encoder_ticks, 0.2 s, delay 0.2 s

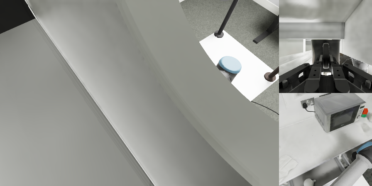R joints -256 -8 32 -38 -76 4, 327 -510 -65, 0 97 -25, -100 0 0, 12. Camera 741 184 1037, -28 -37 -89, -80 60 0
-864,1952,2408,1619,1181,2089,12

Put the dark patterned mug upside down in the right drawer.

-861,2027,2339,1602,1184,2091,0
